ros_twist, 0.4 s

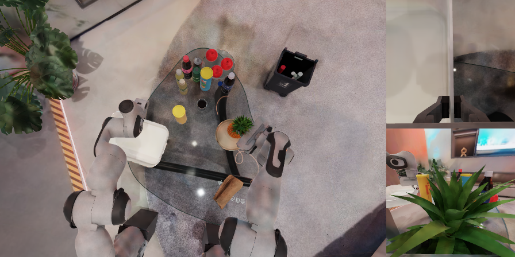R 726 -240 153, 47 80 -38, 86 -50 0, 45. L 684 329 61, 0 0 -100, 99 -13 0, 5. Camera 499 -32 1234, 16 5 -99, 19 -98 -2

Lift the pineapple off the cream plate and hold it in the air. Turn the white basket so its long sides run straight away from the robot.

right_twist: {linear: {x: -0.023, y: 0.031, z: 0.064}, angular: {x: 0.00, y: 0.00, z: 0.00}}
right_gripper: {position: 0.000}
left_twist: {linear: {x: -0.033, y: -0.088, z: 0.002}, angular: {x: 0.01, y: -0.01, z: -0.63}}
left_gripper: {position: 0.000}
